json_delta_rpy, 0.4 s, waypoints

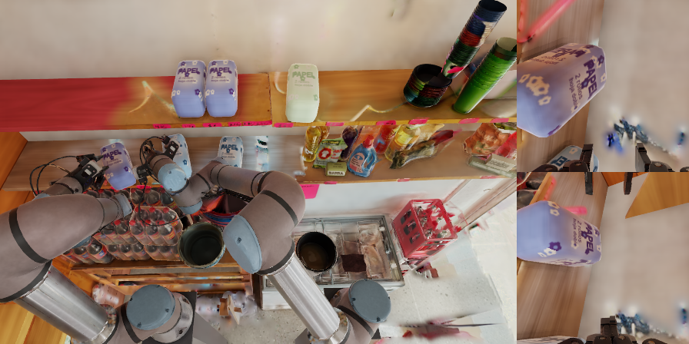R 545 416 231, 71 53 -45, 46 13 88, 0. L 501 581 228, 89 -11 -45, 46 14 88, 41. Camera -160 0 1096, 57 0 -82, -2 -100 -1

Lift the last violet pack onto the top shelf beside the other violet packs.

{"right": {"position": {"x": 19.6, "y": 61.5, "z": -58.3}, "rotation": {"roll": -1.5, "pitch": 5.0, "yaw": 4.8}}, "left": {"position": {"x": 1.3, "y": 56.4, "z": -51.9}, "rotation": {"roll": -1.2, "pitch": 4.3, "yaw": 4.8}}}
